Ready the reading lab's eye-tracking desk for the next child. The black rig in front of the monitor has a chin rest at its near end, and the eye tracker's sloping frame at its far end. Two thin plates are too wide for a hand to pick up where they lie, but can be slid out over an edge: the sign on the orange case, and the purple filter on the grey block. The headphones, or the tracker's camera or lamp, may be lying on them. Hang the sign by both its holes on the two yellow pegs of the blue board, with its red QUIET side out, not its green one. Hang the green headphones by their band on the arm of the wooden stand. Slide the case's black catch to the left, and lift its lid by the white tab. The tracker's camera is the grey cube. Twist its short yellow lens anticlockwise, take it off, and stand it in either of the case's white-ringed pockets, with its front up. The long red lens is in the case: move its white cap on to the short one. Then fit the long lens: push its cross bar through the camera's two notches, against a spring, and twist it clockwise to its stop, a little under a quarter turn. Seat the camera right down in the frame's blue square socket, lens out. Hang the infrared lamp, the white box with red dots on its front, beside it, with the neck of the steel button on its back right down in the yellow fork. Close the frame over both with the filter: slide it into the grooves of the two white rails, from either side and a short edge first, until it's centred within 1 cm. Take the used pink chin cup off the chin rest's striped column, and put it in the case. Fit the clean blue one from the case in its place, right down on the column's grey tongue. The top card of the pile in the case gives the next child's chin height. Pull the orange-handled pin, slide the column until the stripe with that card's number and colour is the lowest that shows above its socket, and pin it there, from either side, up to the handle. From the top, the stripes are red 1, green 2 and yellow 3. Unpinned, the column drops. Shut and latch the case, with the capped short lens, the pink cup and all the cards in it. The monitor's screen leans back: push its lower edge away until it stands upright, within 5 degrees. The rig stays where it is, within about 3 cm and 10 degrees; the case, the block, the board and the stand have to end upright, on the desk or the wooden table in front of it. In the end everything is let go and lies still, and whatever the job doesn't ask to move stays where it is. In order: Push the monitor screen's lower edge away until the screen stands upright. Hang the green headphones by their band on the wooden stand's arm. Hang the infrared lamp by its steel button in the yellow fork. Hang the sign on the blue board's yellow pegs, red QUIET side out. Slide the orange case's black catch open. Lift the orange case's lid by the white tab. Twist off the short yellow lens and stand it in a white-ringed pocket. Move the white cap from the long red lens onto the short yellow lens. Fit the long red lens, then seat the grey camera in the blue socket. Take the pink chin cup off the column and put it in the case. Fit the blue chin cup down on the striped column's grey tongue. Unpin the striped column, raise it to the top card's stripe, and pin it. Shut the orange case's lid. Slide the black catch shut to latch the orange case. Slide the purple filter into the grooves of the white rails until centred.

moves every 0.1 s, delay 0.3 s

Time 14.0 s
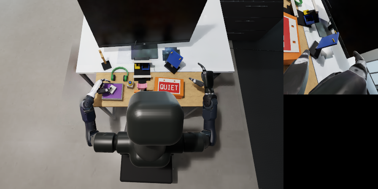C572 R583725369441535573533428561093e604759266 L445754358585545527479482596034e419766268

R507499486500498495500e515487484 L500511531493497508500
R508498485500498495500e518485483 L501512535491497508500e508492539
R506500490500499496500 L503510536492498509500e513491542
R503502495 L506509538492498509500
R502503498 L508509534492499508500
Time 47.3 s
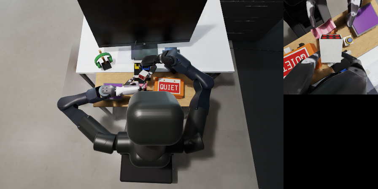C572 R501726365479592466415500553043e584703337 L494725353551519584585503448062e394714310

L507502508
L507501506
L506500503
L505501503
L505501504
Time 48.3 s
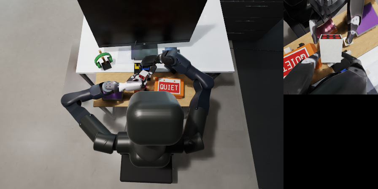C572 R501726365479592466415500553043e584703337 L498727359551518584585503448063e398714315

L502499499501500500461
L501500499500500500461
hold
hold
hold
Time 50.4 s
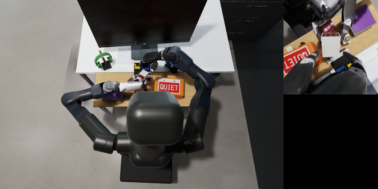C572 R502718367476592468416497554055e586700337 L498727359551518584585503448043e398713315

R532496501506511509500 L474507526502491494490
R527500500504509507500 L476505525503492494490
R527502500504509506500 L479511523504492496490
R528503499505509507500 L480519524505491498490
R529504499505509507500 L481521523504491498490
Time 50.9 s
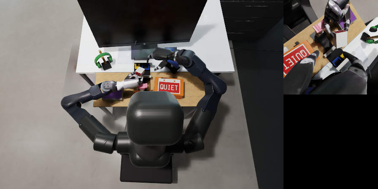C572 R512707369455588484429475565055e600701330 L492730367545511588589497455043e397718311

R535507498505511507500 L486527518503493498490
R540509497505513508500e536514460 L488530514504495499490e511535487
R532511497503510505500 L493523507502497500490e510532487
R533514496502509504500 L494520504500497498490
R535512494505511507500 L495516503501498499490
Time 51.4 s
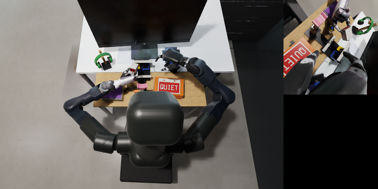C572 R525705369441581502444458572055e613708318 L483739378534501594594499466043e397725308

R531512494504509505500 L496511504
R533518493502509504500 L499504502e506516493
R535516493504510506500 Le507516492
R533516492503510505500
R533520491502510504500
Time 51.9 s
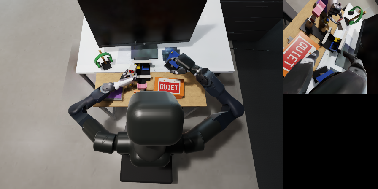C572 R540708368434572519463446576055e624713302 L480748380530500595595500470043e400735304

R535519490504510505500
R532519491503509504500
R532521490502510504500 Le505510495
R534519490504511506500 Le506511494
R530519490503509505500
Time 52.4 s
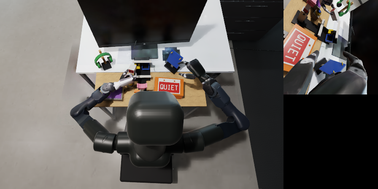C572 R555711366431561538483435574055e631719284 L480748381530500595595499470043e402738302

R530522489502509505500 L500502499
R531519490503511505500
R528518491502510505500
R523516492502508504500
R519513493502507503500 Le504508496
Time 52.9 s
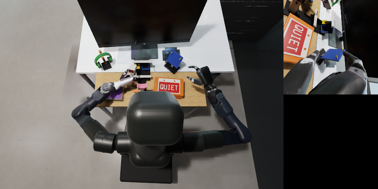C572 R571715362434550556502427568055e633723268 L480748381530500595595499470043e403741301

R515511494502505503500 Le505508496
R512509495502504502500
R510507496501504502500
R507505496501503502500
R506505497501503501500
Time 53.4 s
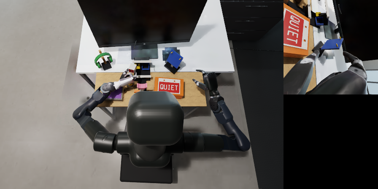C572 R581720360439543566515424563055e631727258 L480747381530499595595499470043e404742300

R507505497501502501500
R507504497502502501500
R506504498502502501500
R502503498
R500502498
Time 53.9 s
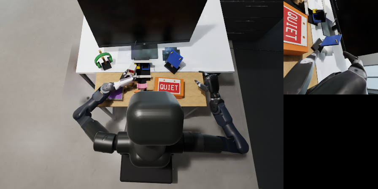C572 R585721359442540571520423560055e630729255 L480748381530500595595499470043e404743300

R499501498
hold
hold
hold
hold
hold
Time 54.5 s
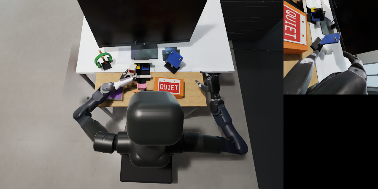C572 R587722358442538572522422559055e629730254 L480748381530499595595499470043e404743300

hold
L503499499497498500490
L505498498494496500490
L510496498490495500490
L512496499487494500490
L515498503486493502490
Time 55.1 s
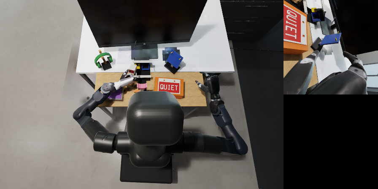C572 R586722358442538572522422559055e629731254 L480748380528503596596499472043e405743300

L516501506485492503490
L515502510486492503490e510483528
L514503513486492503490e511479531
L510503514489493505490
L508501514492494504490
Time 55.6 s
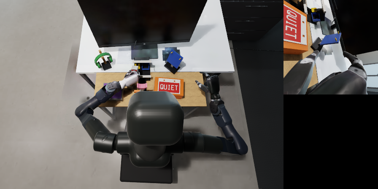C572 R586722358442538572522422559055e629731254 L485751381513529595599498487043e408741306

L505510519495497502490e509485519
L502518526e507486516
L498523529
L497522529
L499513518e506490511
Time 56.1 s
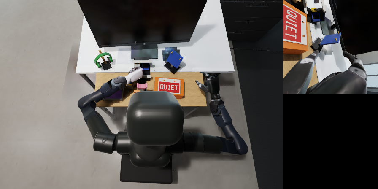C572 R586722358442538572522422559055e629731254 L489754387503544590600501497043e413735316

L500509512e503487511
L500508512
L496509515
L498510512
L500509505
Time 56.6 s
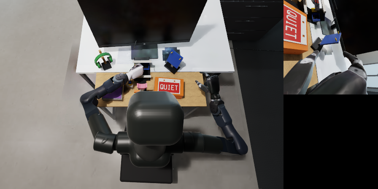C572 R586722358442538572522422559055e629731254 L489763396502545589600502496043e417732321

L500509500e500496503
L499509496e498496501
L498509495
L498509494
L499509493
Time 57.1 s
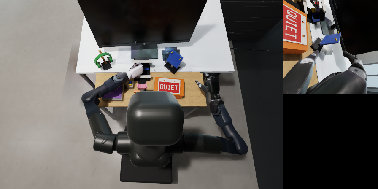C572 R586722358442538572522422559055e629731254 L489766399502544590600501497043e419732322

L498510493
L499511492
L499510493
L498508495
L499507496
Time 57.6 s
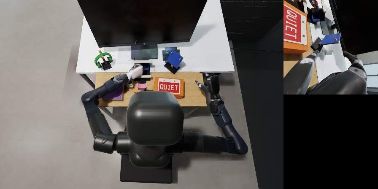C572 R586722358442538572522422559055e629731254 L488768398501543590600501498043e418732322

L500506496
L499506497
L499506497
L500505497
L500505498
L500504499
L500503499
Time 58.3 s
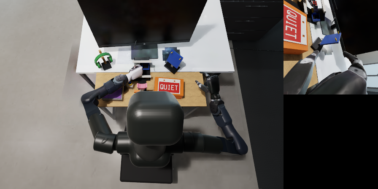C572 R586722358442538572522422559055e629731254 L488769397501543590600501498043e418732321

L500503498
L500503499
L500503499
L500502499
L500502499
L500502499
L501502498
L501502498
L500502499
L500503499
L500500496
L500496494
L499495496
L500493500
L502493500
L502493500
L502493500
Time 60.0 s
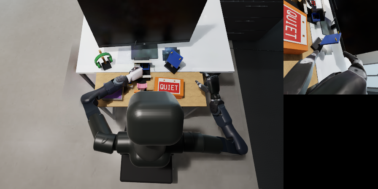C572 R586722358442538572522422559056e629731254 L488770395500544590600503498043e417732321

L502493500
L502494500
L502493500
L502493500
L502494500
L502494500
L502493500
L502493500
L502494500501501499522
L502493500501501499522
L502493500501501499516
L499494503501499499506
L498495504
L498497503
L498497502
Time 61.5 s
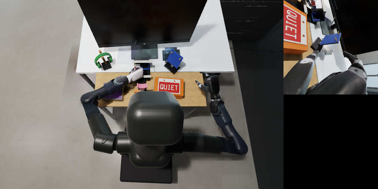C572 R586722358442538572522422559056e629731254 L489770394502544590600503496055e417732321

R495502501497499499460 L498493492
R491504501494497497460 L499489482
R483507502491494495475 L499488478499499496500
R476509503489493493491 L498490479497498493500
R469509503488492492500 L495493485495496489500
R465509503489491492500 L494495490494495487500
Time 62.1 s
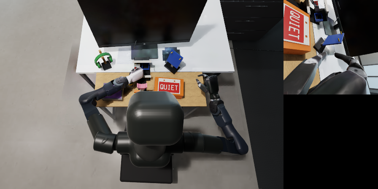C572 R584725358441544568519425564014e630730255 L489765390502544590600501497055e414732319

R474503503493493495500 L494498495496496490500e494504492
R475504503494493496500 L495498496497496490500
R471510503491493494500 L495496495496496488500
R471509502492493495500 L496498494496496490500
R470506504494492495500 L494497494496496490500
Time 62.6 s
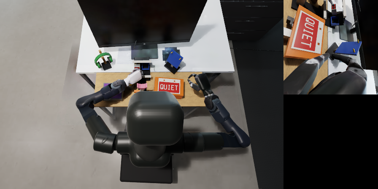C572 R570731359440562550502438578005e631726264 L488762384505550586598483504055e410734314

R469512504492492494500 L494496493496496487500
R472510504494493495500 L493496495497496489500
R472511505494492495500e487510528 L492497494496496489500
R471517505491491494500e484511531 L491495493496495486500
R476514505493493496500 L492496494497496489500
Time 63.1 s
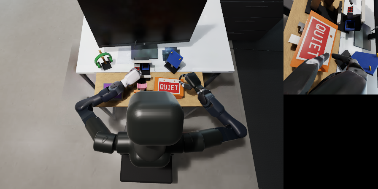C572 R557739360442575532486453587005e629727276 L487760382510555583593465512055e408737310

R479516507494493496500 L491497492496496488500
R480524507491491493500 L489493491495495485500e498517478
R486516505494493495500 L490495494497496490500e500516482
R490511505498495498500 L489497493497496489500
R494518504497496497500 L489494489496496484500
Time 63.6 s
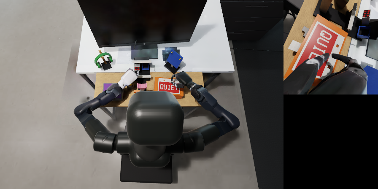C572 R546750361446584512470468590005e624730288 L484756378517558580582447522055e406741303

R498523503497498497500 L483491488496495482500
R497521501e491515498 L480491488495495482500
R498517500e492515495 L474489488495495483500e498516468
R498516498 L471487488496495483500e499516466
R499510498 L469488486496495482500
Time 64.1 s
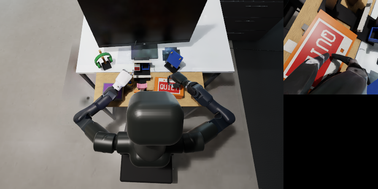C572 R542758363450587503462475589005e620732294 L479751374527558577563429531055e404747294

R501505499 L470490485496496483500
R501504499 L478493490497497490500
R501504499 L476493491498497491500e496503479
R501504500 L472489489497498487500e496503476
R501504500 L473491490497497489500
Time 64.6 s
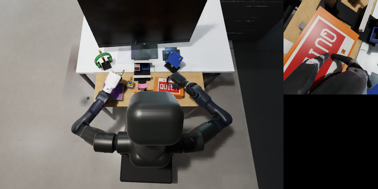C572 R542762363450586504462474589005e618736293 L466743369539554575538417540056e401751280

R501504499 L473492489497498490500
R501504499 L471489488497499487500
R501504499e497506498 L473491490498498491500
R501503499e496507498 L472492489497498490500
R501503499 L470490487496500486500
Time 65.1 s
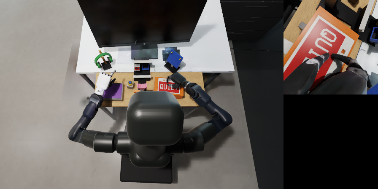C572 R542762363450586504462474589005e618736293 L454736364548548573518413545056e398750271

R501503499 L476493491497499491500
R501503499 L477496492497498492500
R501503499 L478494491497499489500
R501503499 L477495491497499490500
R501503499 L487499495498499495500
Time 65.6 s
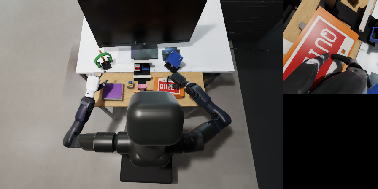C572 R542762363449586504462474589005e617737292 L442729360557540572499413550056e393746262

R501503499 L489500496498499496500
R501503499 L489498495497500494500
R501503499 L488498495498500494500
R501503499 L490499496498499495500
R501503499e496507498 L492500497498499496500
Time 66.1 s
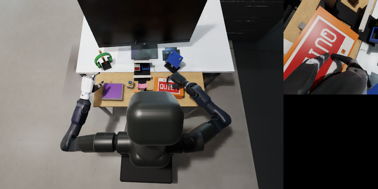C572 R542762363449586504462474589005e617737292 L435726356562535570486417553056e391744257

R501503499e496507498 L492499497498500497500
R501503499 L492499497498500496500
R501503499 L492499497499499496500
R501503499 L494501498
R501503499 L497502499
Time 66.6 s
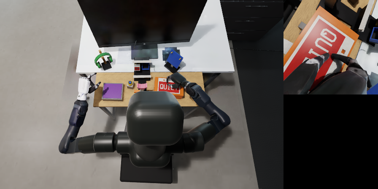C572 R542762363449586504462474589005e617738292 L431724355565531569479420556056e390742255

R501503499
R501503499
R501503499
R501503499
R501503499
R501503499
R501503499
R501503499
R501503499
R501503499
R501503499
R501503499
R506504496
R511505493
R516505489
R520505487
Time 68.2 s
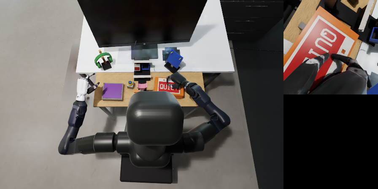C572 R542762363449586504462473589005e617738291 L429724354565530569477421556056e390742253

R522506486
R522506487498501498500
R516506490498501498500
R515506491497500498500
R515505490498500498500
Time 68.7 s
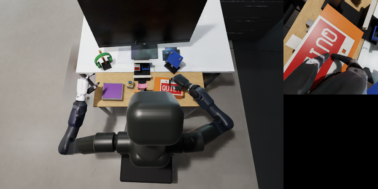C572 R547761359448585505462472588005e620737286 L429724354565530569477421556056e390742253

R515506490
R512506493
R511506493498500498500
R511506493497500498500
R512506493497500498500
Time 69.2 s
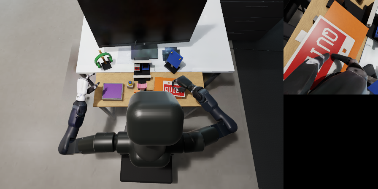C572 R551761357448585505462472588005e623735282 L429724354565530569477421556056e390742253

R512506493
R512506493
R510506494
R507506496
R506506497
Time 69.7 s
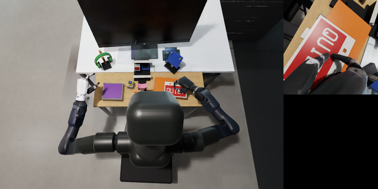C572 R554761355448585504462472588005e625733280 L429724354565530569477421556056e390742253

R505506497
R505506497
R505505497
R505506497
R505506497
R505506497
R505506497
R505506497
R505506497
R505506497
R505494497
R505482497
R505479498495502500525
R502476502493504503525
R502479504490506505512
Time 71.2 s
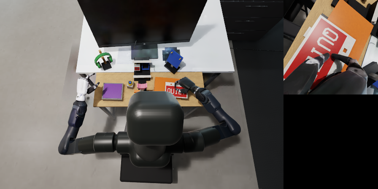C572 R556762353449586502462476589005e626732279 L429724354565530569477421556056e390742253

R501480505488506507500
R503481505488507507500
R504481507488508507500
R505481506487508507500
R506481506487508507500
